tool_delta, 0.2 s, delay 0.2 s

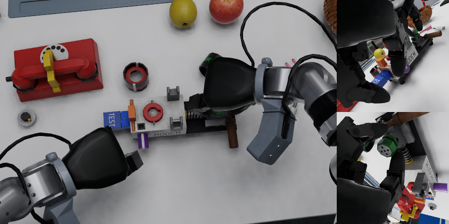R 94 707 260, 1 99 11, -100 2 -7, 34, tips 4 62 129, 2 104 123, -41 42 60. L -100 701 153, -4 95 31, -98 2 -19, 28, tips 5 -65 119, 1 -107 125, -40 -49 61. Camera 776, 0 94 34, 100 0 0

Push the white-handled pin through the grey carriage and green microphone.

R496501474499498504510t500499500i500501500 L500500500500500500506i500501500m500500500
